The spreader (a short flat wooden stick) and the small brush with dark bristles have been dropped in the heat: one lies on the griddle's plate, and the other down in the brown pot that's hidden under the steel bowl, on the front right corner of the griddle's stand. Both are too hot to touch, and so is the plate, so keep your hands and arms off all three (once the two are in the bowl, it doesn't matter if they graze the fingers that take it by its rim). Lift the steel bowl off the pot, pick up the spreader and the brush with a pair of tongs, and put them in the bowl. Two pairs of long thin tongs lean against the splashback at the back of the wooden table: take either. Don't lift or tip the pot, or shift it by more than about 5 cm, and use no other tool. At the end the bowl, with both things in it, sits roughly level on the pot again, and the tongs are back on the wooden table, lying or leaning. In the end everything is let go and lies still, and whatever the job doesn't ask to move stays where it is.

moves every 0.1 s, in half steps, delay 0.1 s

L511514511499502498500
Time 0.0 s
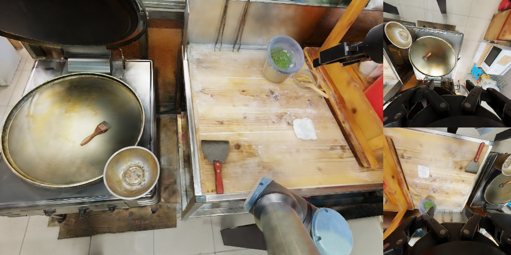C561 R595584348489587547402499479087 L368583296490587548402500479088

L541550538492510490500
L586604573484520481500
L627658595477530471500
L660700596471536463500
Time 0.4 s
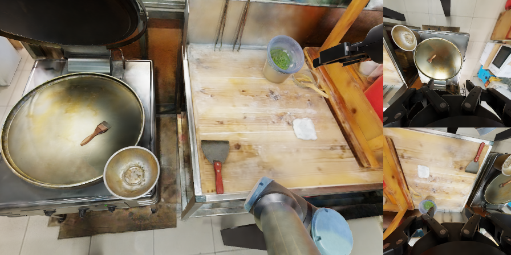C561 R595584348489587547402499479087 L381598307504591541401509489088

L679726574467540454500
L688738541466540451500
L682732502464538449500
L667710467466534451500
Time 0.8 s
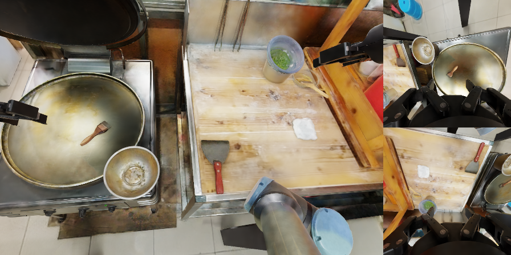C561 R595584348489587547402499479087 L414640316539591516408538508088

L642676441468528452500
L615638430474522460500
L582598435478516467500
L548558455487510480500
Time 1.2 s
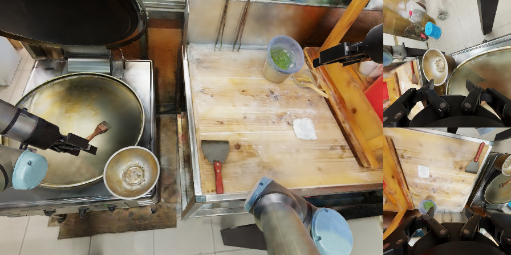C561 R595584348489587547402499479087 L436668305563578493423563512088

L520524481494504490500
L505506495
hold
hold
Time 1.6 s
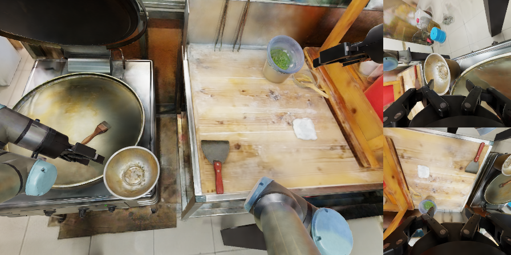C561 R595584348489587547402499479087 L439671303566575490426567512088

hold
L513514499
L535542499
L557564495
L552560493
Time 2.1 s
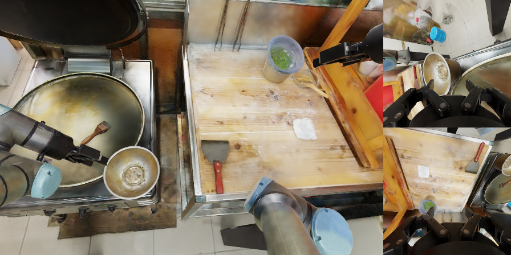C561 R595584348489587547402499479087 L444677302566575490426567512088

L528532495
L507510498
hold
hold
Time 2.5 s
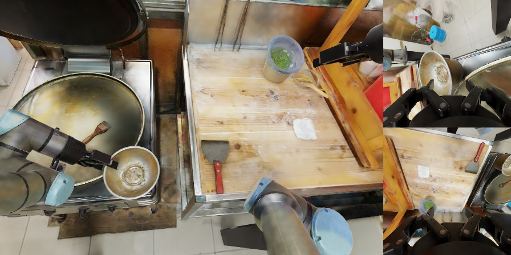C561 R595584348489587547402499479087 L448681302566575490426567512088

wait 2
L499498502500500500460
L499498502500500500460
L499498502500500500460
L499498502500500500460
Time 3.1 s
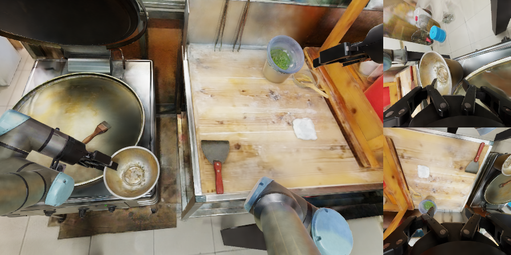C561 R595584348489587547402499479087 L448681301566575490426566511056

L499498502500500500460
L500500500500500500460
L500500500500500500463
L500500500500500500479
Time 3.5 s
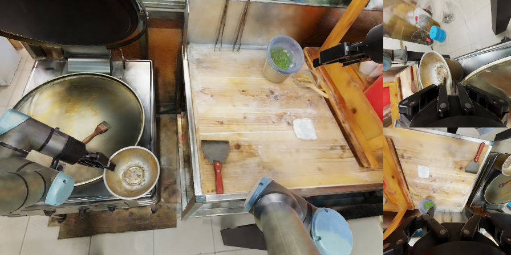C561 R595584348489587547402499479087 L448680302566575490426566512009

L501500498500500500491
L500500500500500500491
L500500500500500500491
hold
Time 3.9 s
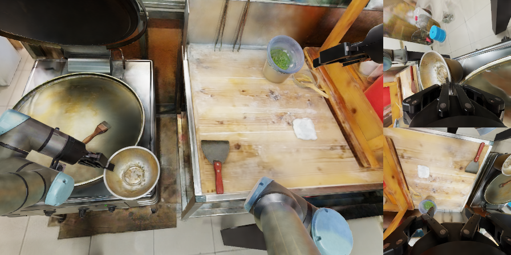C561 R595584348489587547402499479087 L447681302566575490426566511009

hold
L498480501
L489436503
L481394503
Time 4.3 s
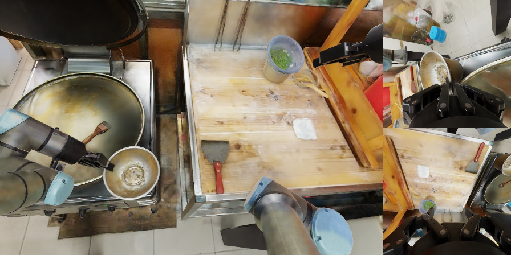C561 R595584348489587547402499479087 L447677302565575489426566511009

L481398501
L490444499
L498484499
hold
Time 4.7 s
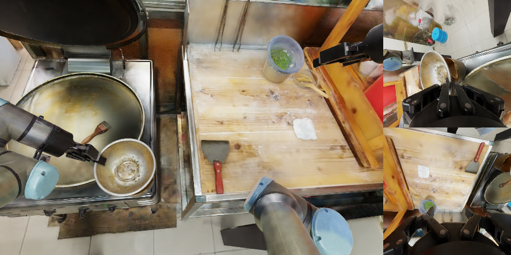C561 R595584348489587547402499479087 L444664302566575490426566511009

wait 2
L486502498500498500491
L444504493500492500491
L390508478500484500491
L345510460500476500491
L326514438500470500491
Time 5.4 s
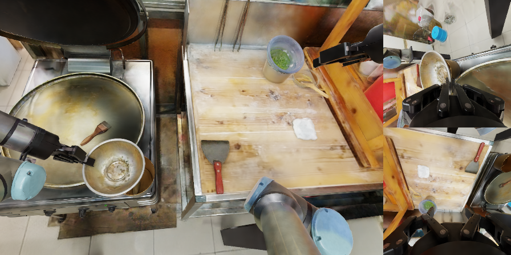C561 R595584348489587547402499479087 L428665298566575495425566505009

L325516419501468498491
L346516404501468498491
L375514404503472497491
L411512416502476499491
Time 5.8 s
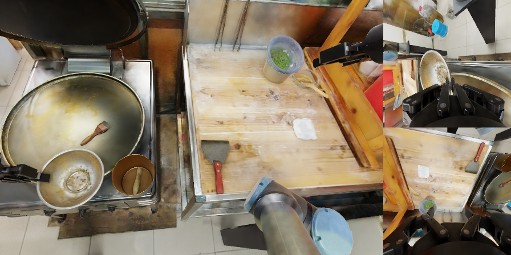C561 R595584348489587547402499479087 L399668283566574509426567491009

L447508444501486498491
L478504473500494500491
L494502492
hold
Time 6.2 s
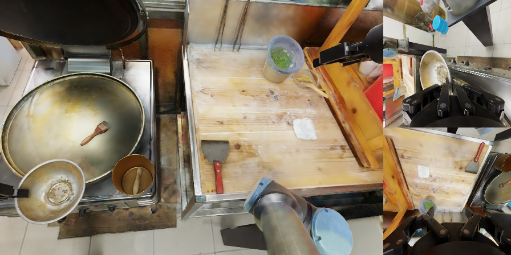C561 R595584348489587547402499479087 L393669276566574514428568487009

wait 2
R502498507
R508496523
R515492550501502498500
R523490581
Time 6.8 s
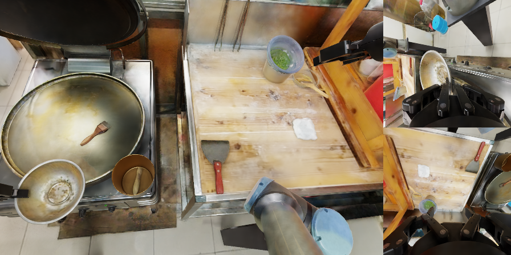C561 R597584351489587547402499479087 L393669276566574514427568487009

R526492611503504497500
R525498637503504497500
R516508660505504495500
R506520682505504497500
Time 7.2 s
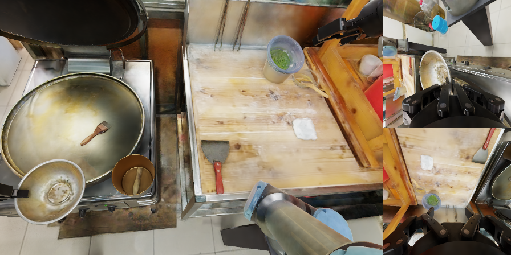C561 R601583375492587549402502481087 L393669276566574514427568487009

R491536699507506498500
R472556710509506498500
R450576714511506499500
R430594711510506501500
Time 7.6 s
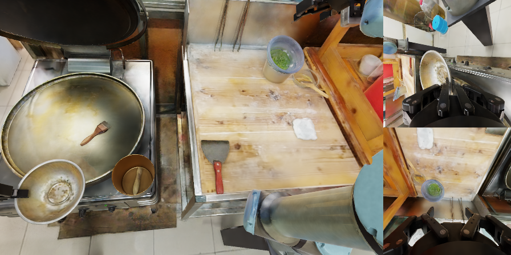C561 R597592412495584554401504485087 L393669276566574514427568487009

R410610699512506501500
R394622683512506503500
R383632661512506503500
R381634640511506505500
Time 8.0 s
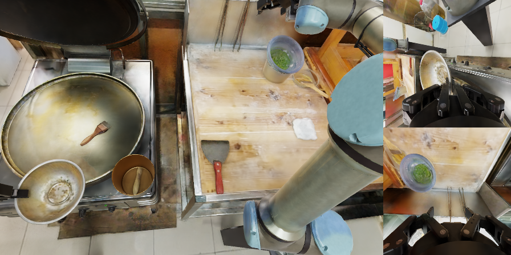C561 R579613447496580560401503489087 L393669276566574514427568487009

R382632613511504505500
R391620588511504505500
R406602563507502504500
R428578543505502504500
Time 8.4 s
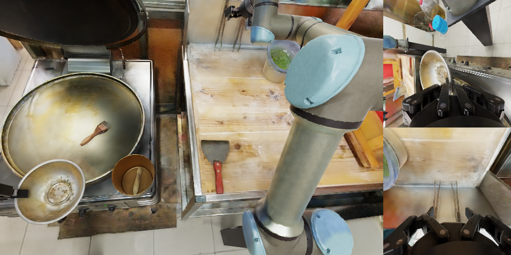C561 R559636464495575566400501492087 L393669276566574514427568487009

R456548525
R480522511
R495506503
hold
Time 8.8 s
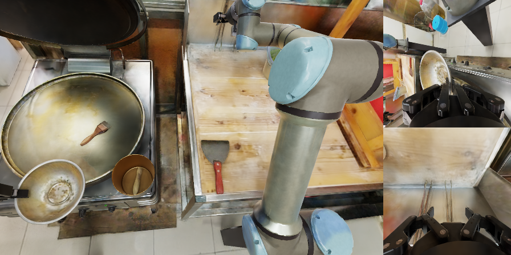C561 R554642467495575566400500492087 L393669276566574514427568487009

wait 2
R495526526
R492572568
R491592585
R495562555
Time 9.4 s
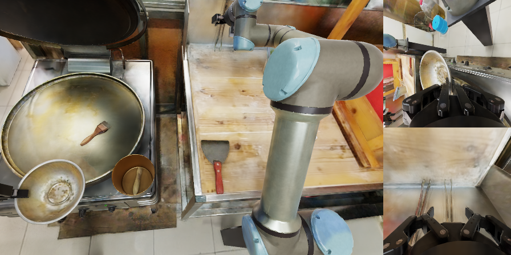C561 R553651476495575566400500492087 L393669276566574514427568487009

R498520516
hold
hold
hold
R500498500502500501460
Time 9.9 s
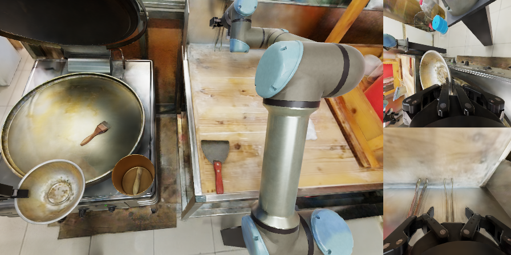C561 R552654478495575566400500492087 L393669276566574514427568487009

R500498500502500501460
R500500500500500500460
R500498500500500500460
R500498500500500500460
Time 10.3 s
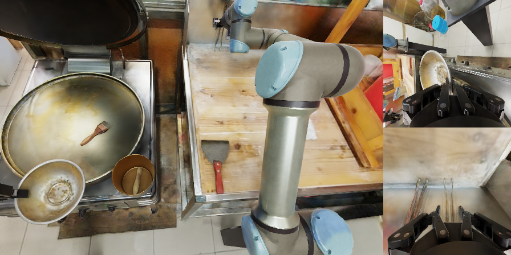C561 R552654478495575566400500492044 L393669276566574514427568487009

R500500500500500500470
R500498500500500500485
hold
hold
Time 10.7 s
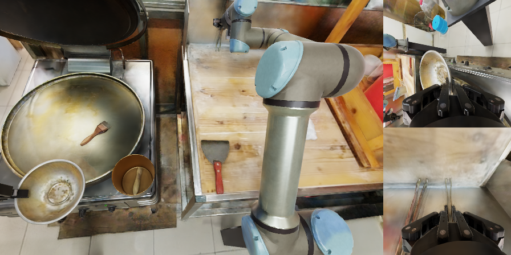C561 R552654478495575566400500492014 L393669276566574514427568487009

hold
R492494492
R467478462
R433456419
R404436372500502500500
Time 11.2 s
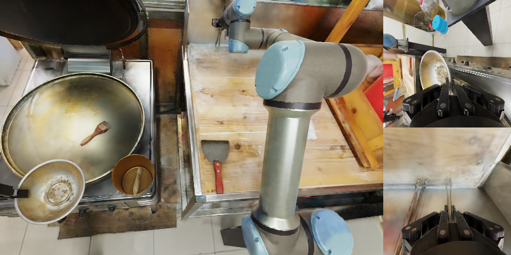C561 R547651472495575566400500492014 L393669275566574514427568487009

R392426334502504501500
R391424298
R400428276504504499500
R418436262
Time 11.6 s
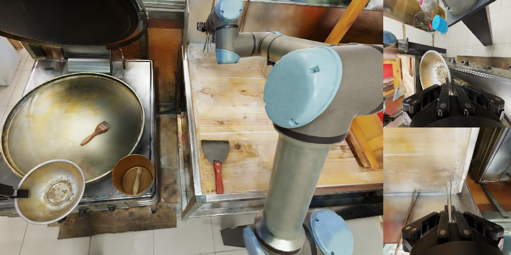C561 R528638438496574567400500494014 L393669275566574514427568487009

R438448265506504500500
R463462280
R479474312506502502500
R493484353
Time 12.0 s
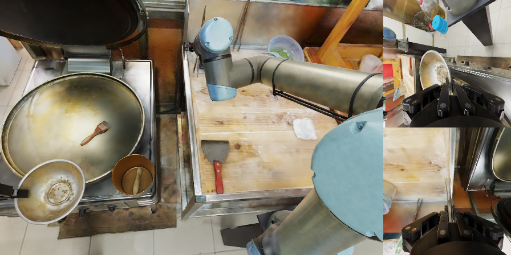C561 R519630397497572570400500496014 L393669275566574514427568487009

R498492408
R500498461
R500500492
hold
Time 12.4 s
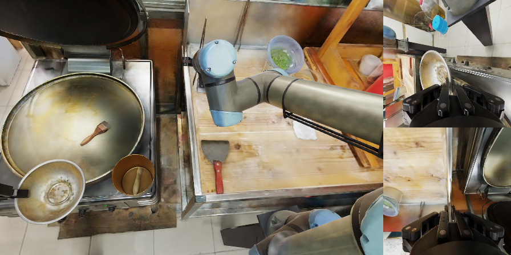C561 R519629386497571570400500496014 L393669275566574514427568487009

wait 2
R488506492
R457516468495502503500
R413532431488502505500
R376546392484502506500
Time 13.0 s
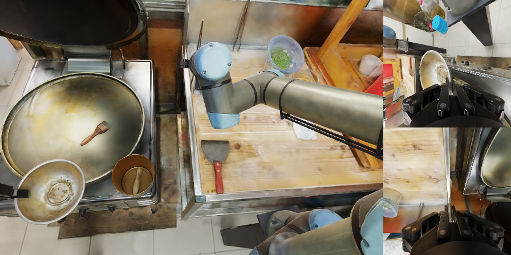C561 R512631380497573568400498497014 L393669275566574514427568487009

R352554358482502504500
R348556328483504502500
R355554309484504498500
R374550302488504497500
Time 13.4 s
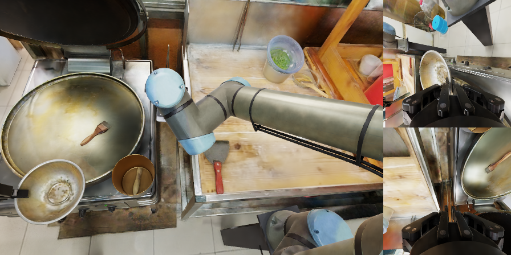C561 R485640351497580560400497499014 L393669275566574514427568487009

R395542308491502495500
R421534327495502495500
R444524362
R468516412
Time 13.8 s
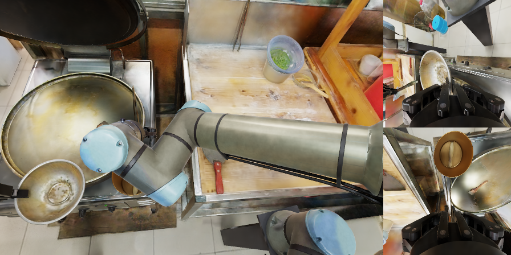C561 R469647319500582557400500501014 L393669275566574514427568487009

R485508463
R496504493
hold
hold
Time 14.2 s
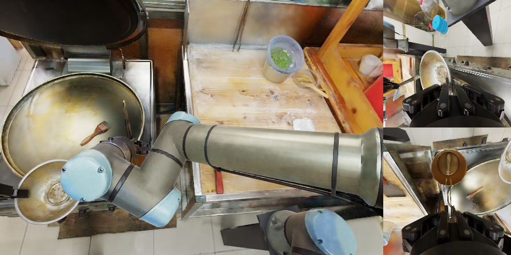C561 R467648314500582557400500501014 L393669275566574514427568487009

hold
hold
R502500501501500498506
R502500501501500498506
R500500500500500500505
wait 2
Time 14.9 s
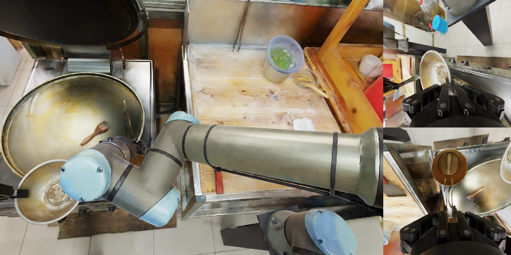C561 R467648314500582557400500501020 L393669275566574514427568487009

hold
hold
R496542493502502499500
R490634475509508498500
R497716451515512500500
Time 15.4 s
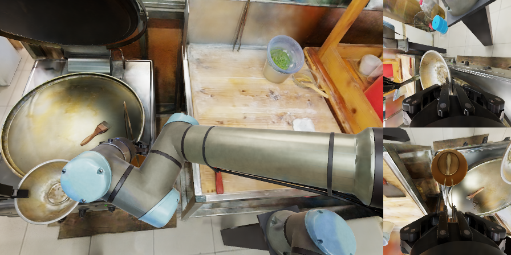C561 R466656313502581558400500502020 L393669275566574514427568487009

R507700450515510500500
R510606472508506500500
R502526492
hold
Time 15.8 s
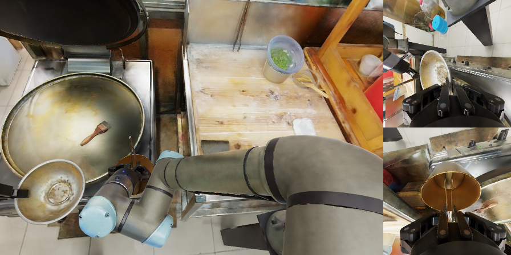C561 R467681307505577564400500507020 L393669275566574514427568487009

hold
hold
R499500498498500499480
R499500498498500499480
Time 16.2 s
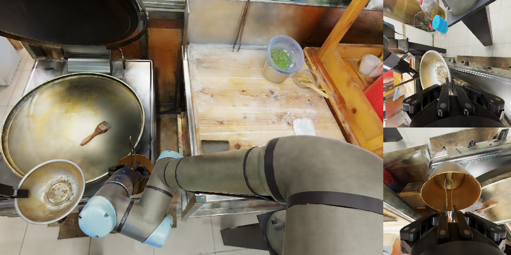C561 R467681307505577563400500507019 L393669275566574514427568487009

R498500499500500500481
hold
hold
hold
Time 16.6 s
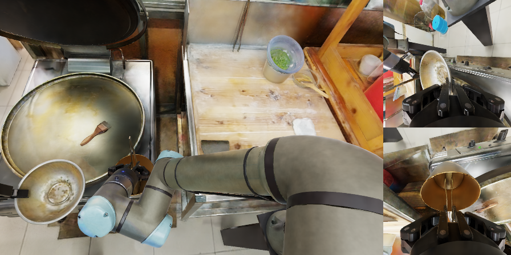C561 R467680307505577563400500507019 L393669275566574514427568487009

hold
R500486500
R498448501
R496392501
R499342502
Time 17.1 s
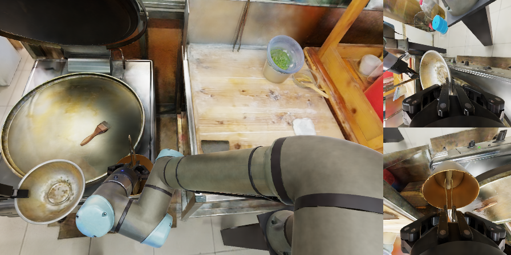C561 R467673307505577563400501507019 L393669275566574514427568487009

R513314497
R527306493
R538318490
R538348490
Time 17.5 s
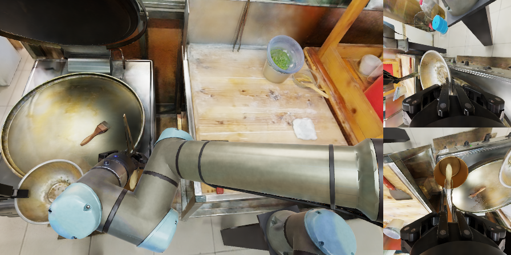C561 R471640305505577563400501507019 L393669275566574514427568487009

R531400492
R515452498
R504488501
R499496502
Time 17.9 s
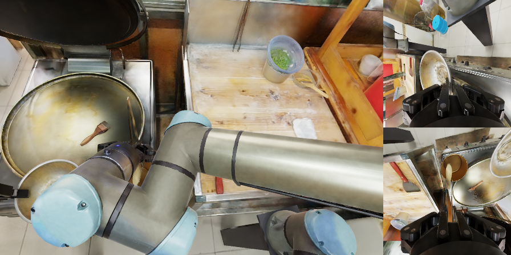C561 R475628304505577563400501507019 L393669275566574514427568487009

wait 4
R494500500500498500490
R472502495498490501490
R439506488495478503490
R407510477495464503490
R384512470495454503490
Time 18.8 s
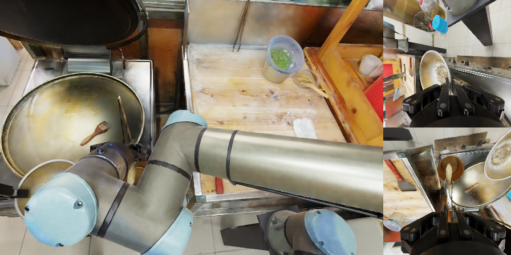C561 R466628303497579562400499496019 L393669275566574514427568487009

R365510461497446503490
R354508452498440506490
R347504444504434507490
R351502439508432508490
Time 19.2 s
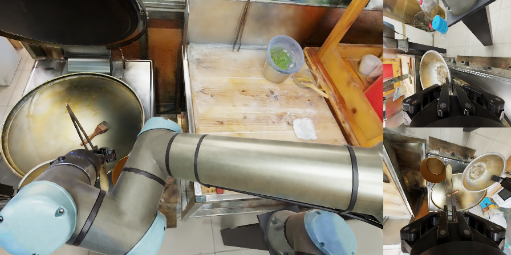C561 R440629295472578556408496460019 L393669275566574514427568487009

R358498436512434508490
R371494434516438509490
R386492438516446509490
R408492444516454509490
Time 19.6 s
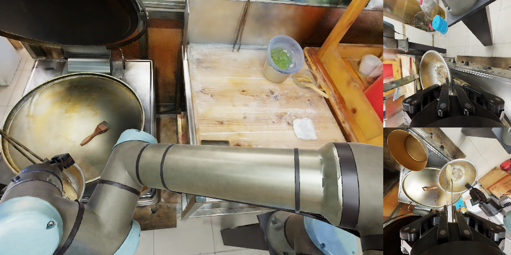C561 R416628284447571546431497427019 L393669275566574514427568487009

R431492456513466506490
R458496470509478505490
R481500485504490501490
R494504492
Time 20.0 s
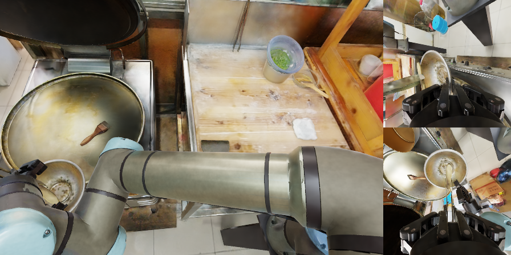C561 R407626278438567542444500417019 L393669275566574514427568487009

R499504496
R499504498
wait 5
R498526499
R496584499503500503490
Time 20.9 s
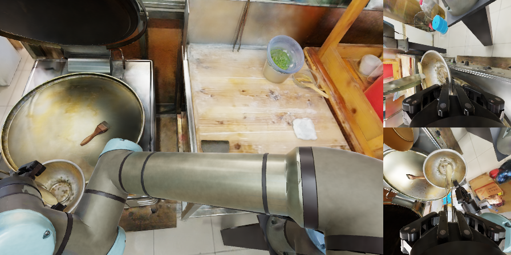C561 R406627278438567541444500417019 L393669276566574514427568487009

R501638498505500505490
R505630497505500505490
R506570500
R502520501
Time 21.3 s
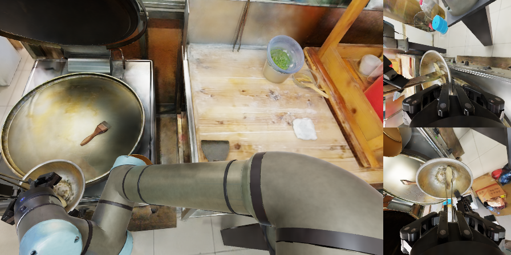C561 R406647277436564543444500417015 L392669275566574514427568487009

R502502501498500499485
R502502501498500499491
R502502501498500499492
R501500502500500500492
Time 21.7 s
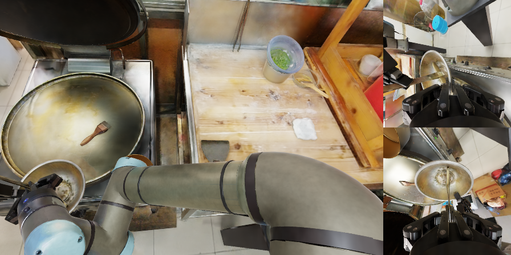C561 R406648277436564542445500417008 L392669275566574514427567487009

hold
R501500502500500500514
R502500501500500500511
R500500500500500500511
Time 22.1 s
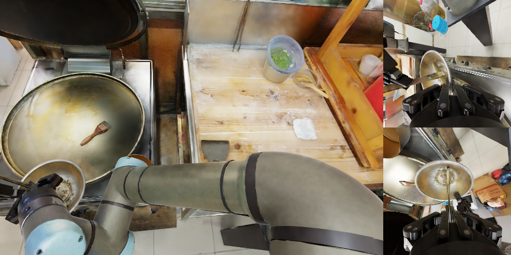C561 R407648277436564542445500417019 L393669276566574514428568487009

hold
hold
hold
hold
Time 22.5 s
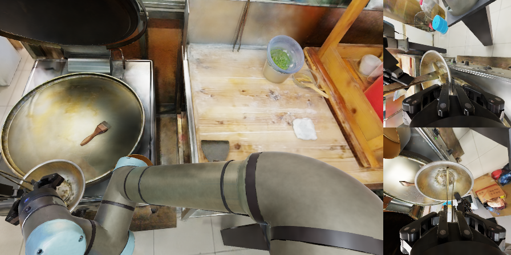C561 R407648277436564542445500417020 L393669276566574514428568487009

hold
hold
hold
R498468499
R499398496
